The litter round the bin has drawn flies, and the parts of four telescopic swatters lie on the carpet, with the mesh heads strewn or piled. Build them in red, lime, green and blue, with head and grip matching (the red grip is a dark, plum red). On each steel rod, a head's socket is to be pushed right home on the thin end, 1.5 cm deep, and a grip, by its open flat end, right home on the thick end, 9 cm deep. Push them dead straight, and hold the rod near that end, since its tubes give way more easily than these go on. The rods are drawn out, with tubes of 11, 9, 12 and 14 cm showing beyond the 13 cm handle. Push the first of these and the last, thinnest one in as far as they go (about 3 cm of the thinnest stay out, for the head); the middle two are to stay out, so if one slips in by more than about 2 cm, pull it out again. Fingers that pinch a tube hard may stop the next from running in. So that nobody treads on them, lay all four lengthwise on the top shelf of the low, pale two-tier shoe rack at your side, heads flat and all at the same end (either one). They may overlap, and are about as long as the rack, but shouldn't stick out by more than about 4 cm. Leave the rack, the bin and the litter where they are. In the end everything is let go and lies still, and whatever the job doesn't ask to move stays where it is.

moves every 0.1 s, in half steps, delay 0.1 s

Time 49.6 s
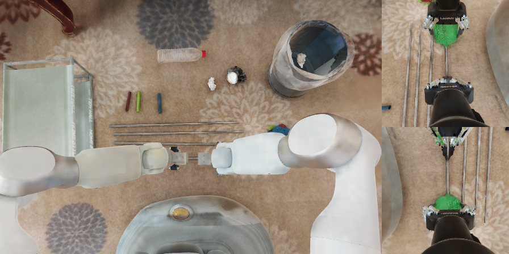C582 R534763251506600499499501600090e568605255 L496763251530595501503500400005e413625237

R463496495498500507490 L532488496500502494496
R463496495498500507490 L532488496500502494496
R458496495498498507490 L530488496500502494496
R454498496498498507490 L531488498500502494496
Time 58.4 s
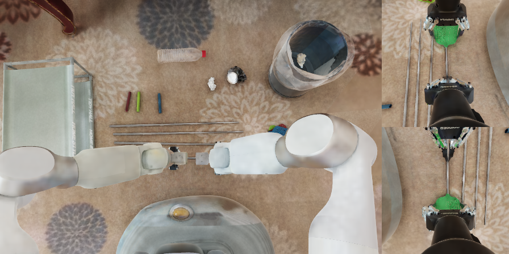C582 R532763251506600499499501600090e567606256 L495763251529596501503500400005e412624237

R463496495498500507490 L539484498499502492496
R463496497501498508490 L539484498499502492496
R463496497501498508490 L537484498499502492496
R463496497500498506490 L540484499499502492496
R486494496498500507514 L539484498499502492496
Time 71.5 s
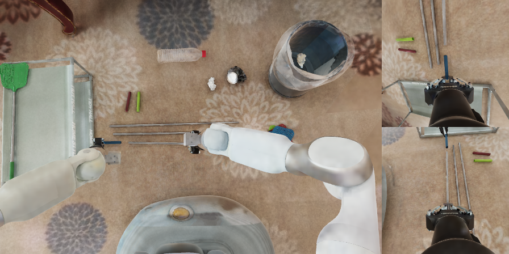C582 R497760267465594499499501600006e581622243 L409759267480593530499530405012e377622207

L509498508
L501496508
L501496508
L501496508
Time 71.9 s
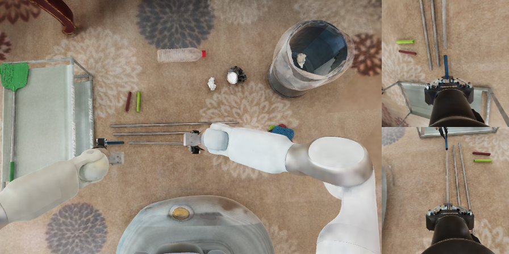C582 R497760267465594499499501600006e581622243 L411760267480593530500531405012e378623207

L499496504
L499498504
hold
hold
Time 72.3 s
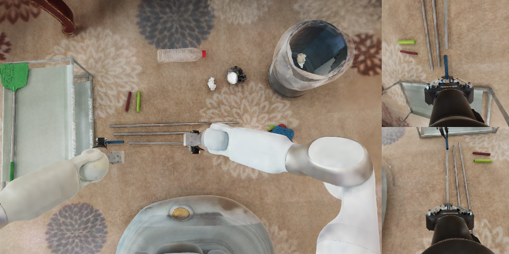C582 R497760267465594499499501600006e581622243 L411759268480593530500531405012e378622208

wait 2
Le504482526
Le512466549
L501498504e518460559
Le523460562
L496496506e528456566
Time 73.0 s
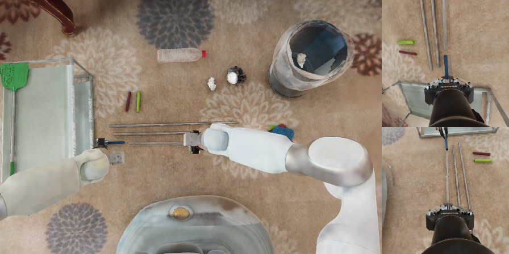C582 R497760267465594499499501600006e581622243 L411760266481594529500530405012e380618215

L492490515e535450573
L487492511e542450575
L481492506e547450573
L479492507e554450573
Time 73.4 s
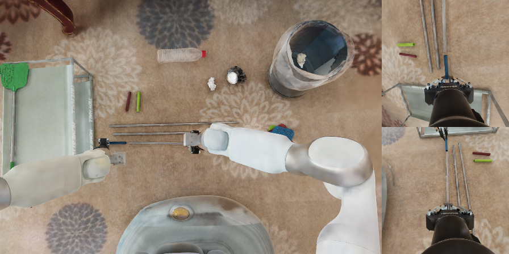C582 R497760267465594499499501600006e581622243 L413760267482594530500530405012e386612225

L478492509e559452571
L478492509e565456569
L476490510e568458566
L478490511
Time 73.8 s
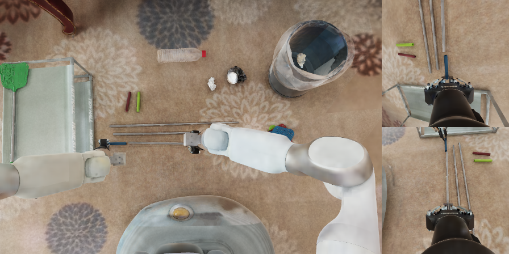C582 R497760267465594499499501600006e581622243 L413760266482594529500530405012e393607234

L480490511
L483494506
L492496507
L495496504
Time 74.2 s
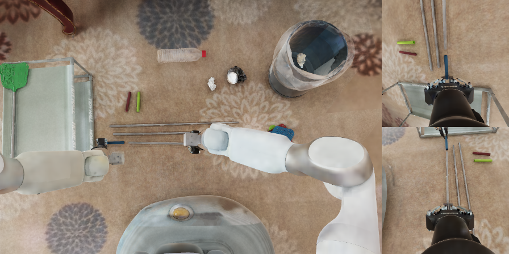C582 R497760267465594499499501600006e581622243 L411760267480593530500531405012e397604238

L494498502
hold
hold
hold
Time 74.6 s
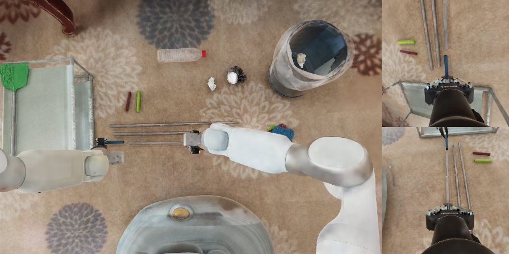C582 R497760267465594499499501600006e581622243 L411759268480593530500531405012e399603240

hold
hold
L506500500
L513500500
L516500497
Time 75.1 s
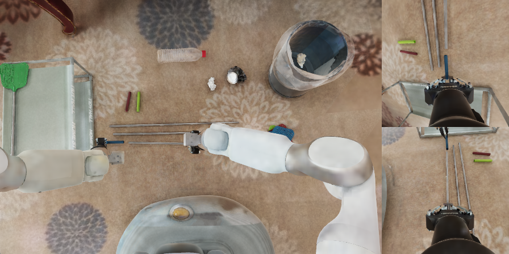C582 R497760267465594499499501600006e581622243 L411759268480593531500531405012e400603240

L518500496e521496512
L517502494e524496515
L515500499
L508500497
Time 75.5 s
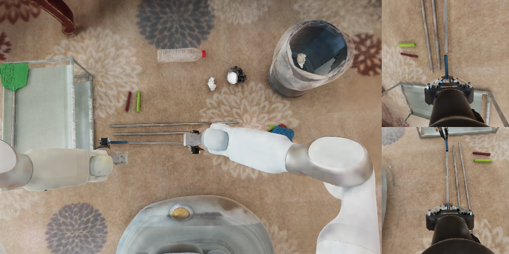C582 R497760267465594499499501600006e581622243 L414759267480593531500531405012e403603242

L506500498
L504500499e513496508
Le511496507
hold
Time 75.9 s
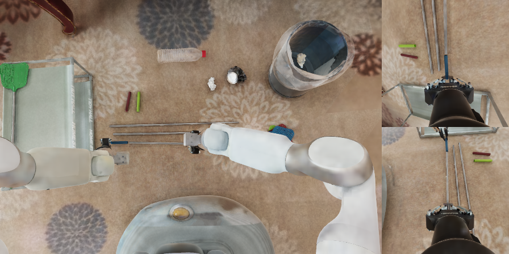C582 R497760267465594499499501600006e581622243 L415759267480593530501531405012e404603243

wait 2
L501500497
L501500496
L503500497
Le516496510
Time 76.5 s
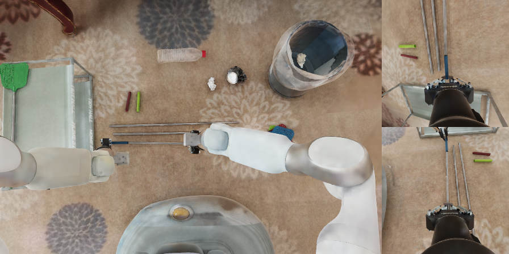C582 R497760267465594499499501600006e581622243 L415759267480593530500531405012e405603243

L504500501e518494511
L505498503
L504500501
L504500499
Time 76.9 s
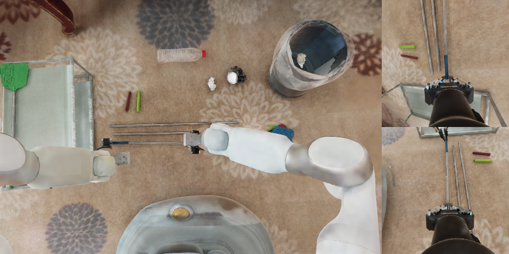C582 R497760267465594499499501600006e581622243 L416759267480593530500531405012e407602244

L506500500
L506500500e520496510
L511500501e523496511
L511500503
L508500499
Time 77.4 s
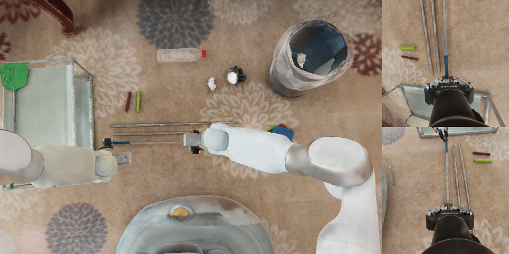C582 R497760267465594499499501600006e581622243 L417759267480593530500531405012e409602246

L508500499
L508500499
L508500499
L504500499e515496508
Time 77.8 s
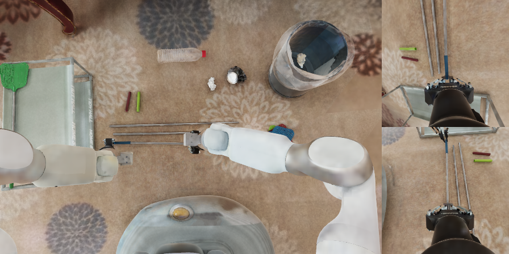C582 R497760266465594499499501600006e581622243 L418759267480593531500531405012e410602246

L504500499e515496508
hold
hold
hold
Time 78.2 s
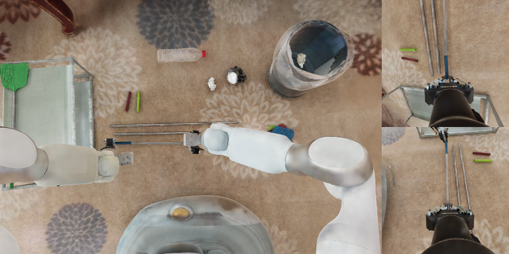C582 R497760266465594499499501600006e581622244 L419759267480593530500531405012e412602247

R492500503 L508500499
R485500501 L519500500
R475500502 L534500501
R469500502 L545502502499504498490
R464500499 L551502500
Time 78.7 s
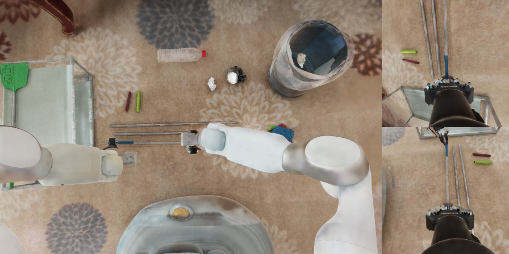C582 R494760267465594499499500600007e579623244 L423759267480593531500531405011e414602247

R462500500 L552502499499504498490
R460500501 L559502500
R460500499 L558502498
R460498499 L558502498
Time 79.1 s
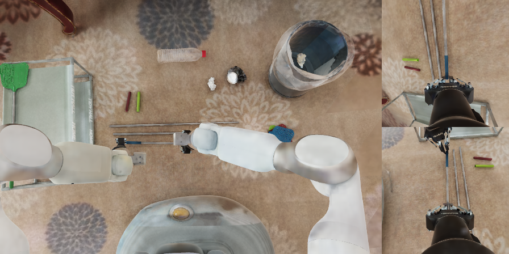C582 R488760267466594499499501600007e574624245 L431759268480593531498531405011e418603249

R460498501 L558502498
R460498501 L559502500
R462496500 L554502499
R471496501 L540502499
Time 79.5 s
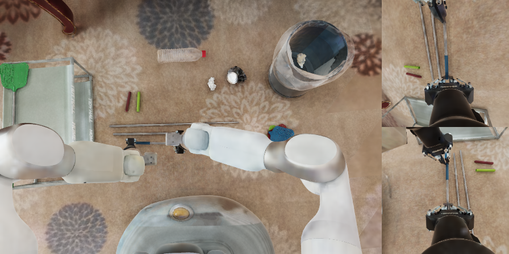C582 R482761267466594499499501600007e570626245 L440759268479593531498531405011e423605249

R462492500e488512496 L546502498
R458490499e488512496 L551502496
R453488497500498506494 L558502496498502494490e529504505
R455486498500498506494 L551502496e527504506
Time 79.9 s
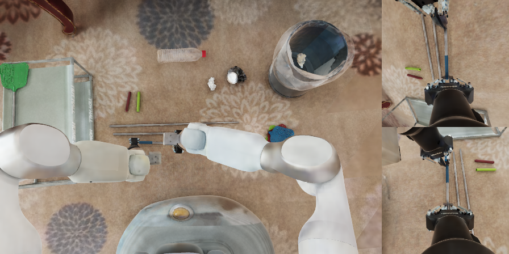C582 R481761267468595499500501600007e568627245 L443759268479593531498531405012e425606250

R466488499 L537502498
R470490499 L531502498
R472492499 L533502498
R470492497 L535502497
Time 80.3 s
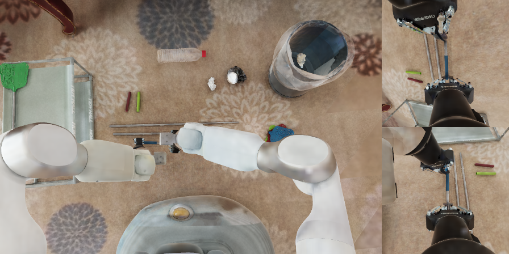C582 R478761267467594499499500600007e567628245 L447759268479593530498531405011e428606250

R470492497 L534502495
R470490497 L534502495
R471490495 L534502495500502494490
R471488495 L534502495500502494490
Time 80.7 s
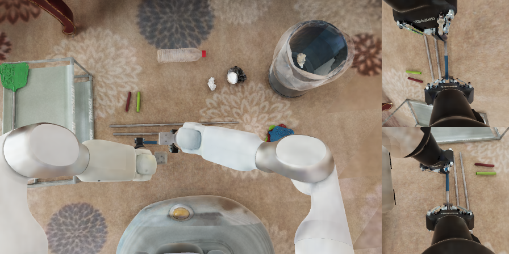C582 R477761267467595499499500600006e566628245 L447759268478593531497531405011e429606250

R471488495 L534502495500502494490
R471488495 L534502493500502494490
R471488495 L534502493500502494490
R471488495 L534502493498502494490
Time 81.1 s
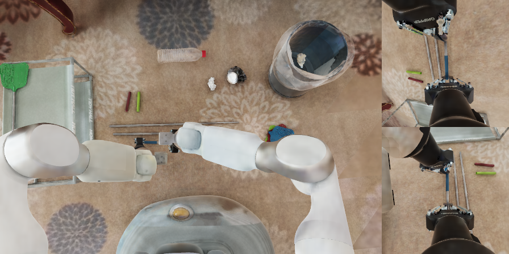C582 R477761267468595500499500600006e566628245 L447759268478592531497531405011e429607250

R471488495500500506494 L534502493498502494490
R471488495500500506494 L534502493498502494490
R470488497 L534502495500500494490
R470488497 L534502495500500494490
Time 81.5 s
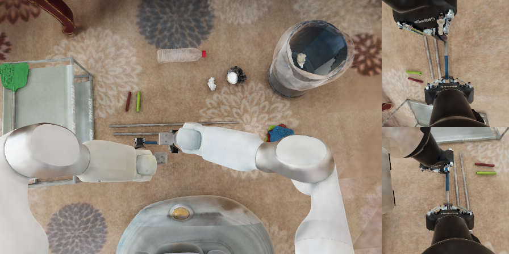C582 R477761267468595500500500600006e566628245 L447759268478592531497531405011e429607250

R470488497 L534502495500502494490
R470488497 L534502495499502492490
R470488497 L534502495497502492490
R469488495 L517502494497502492516
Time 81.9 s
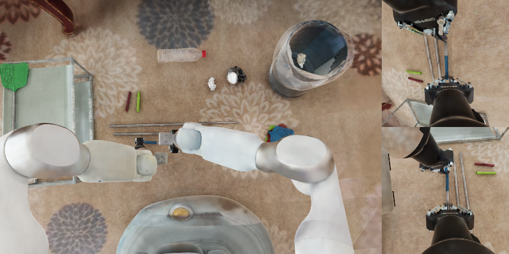C582 R478761267468595500500500600006e566628245 L447759268478592531498531405011e429607250

R470488497 L501500496500502494516
R472488497 L487498494501502496513
R495498497 L468496500
R499508498 L480484502501500496500
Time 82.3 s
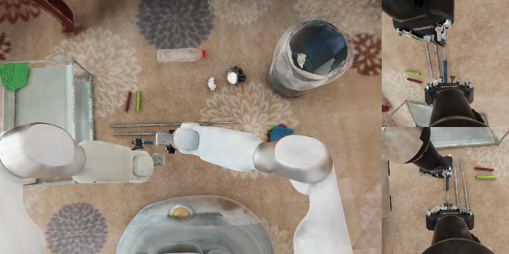C582 R474760267465594500499500600006e565628245 L446759267481593531497531405026e426605250

R500516500 L490472501499502490500
R502526499 L489462499489506480500
R504530499 L488456496480508473500
R505528496 L484466503482506478500
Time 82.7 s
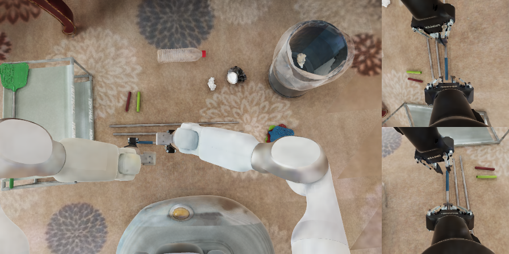C582 R473762267464593500500500600007e564630244 L445753267493596526498526403026e420597250

R506524498 L490484501487504485500
R506516498499500498514 L496496499493502492500e479490494
R506508498499500498514 L492498507e486498496
R503504497499498498512
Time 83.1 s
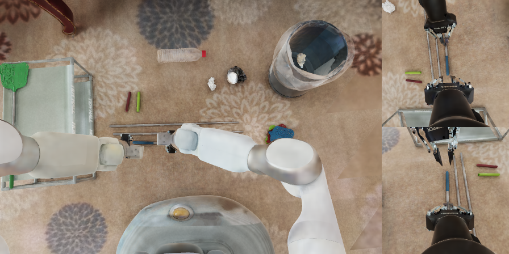C582 R473766267465593500500500600012e562632243 L443750267502598518497518402026e413590249

R503504497
R504504501e504506494
R505502503e504506494
hold
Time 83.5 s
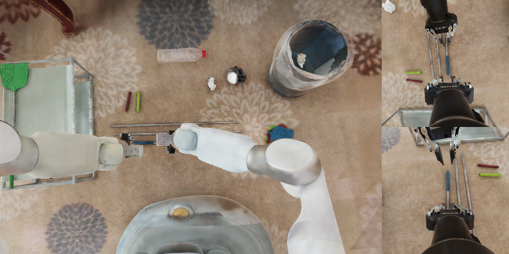C582 R473766267465594499499500600019e562632243 L442750267503598518497518402026e413590249

hold
hold
R506478500 L523502499497500499500
R511454501 L544504500496500495500
R546438506500504500500 L578506501492500490494
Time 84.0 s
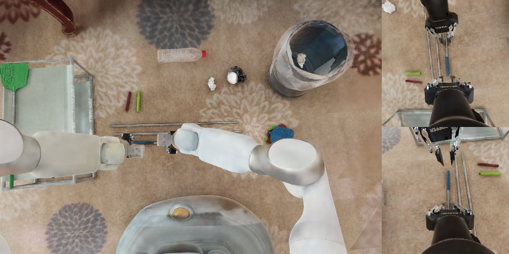C582 R475764266466594499499501600019e565631243 L445750267503599517497517401026e414591250

R580436507499508498500 L599510501490500489494
R619454509498510494540 L620510505491500486500
R623466508498510494540 L623510503489500485500e525540500
R637484505497510492540 L624510505489500485500e522546497
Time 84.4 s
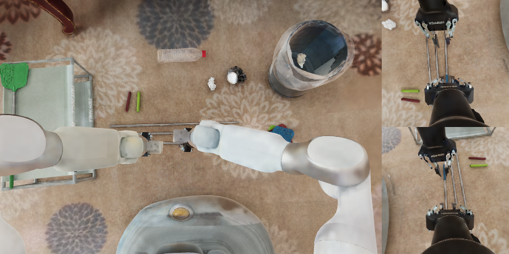C582 R494754269469595500505502600039e581622243 L467752266512599509498510400021e421595251

R638494505497510492540 L623508510491498486500
R639496507499510492540 L614508507491498486500
R639496507499512492528 L603508506489500487500
R639498507498512494513 L570510508493498492500e513544489
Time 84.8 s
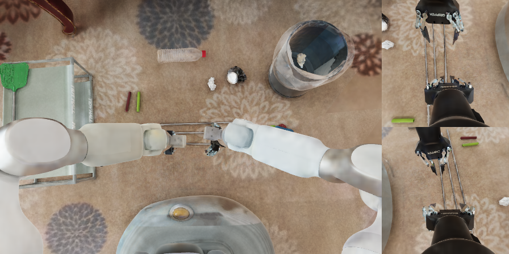C582 R523753270474597501514503599092e597614238 L491754266523597501499501400021e428603251

R640498509498510494500 L547508510498498494500e498542488
R644500514497510492500 L515508501
R644498516497512491500e550484454 L501502504
R646498515499512490500e548488453 L497500503
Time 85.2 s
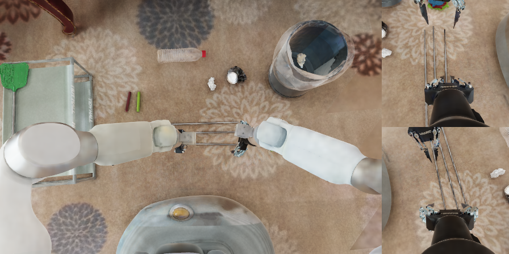C582 R551753271479598500521504598100e609608231 L500755267527596499500499400021e429610249

R645500513497512492500 Le482516491
R645498511497512492500 Le477520489
R650496514497512492500
R642494514497510492500
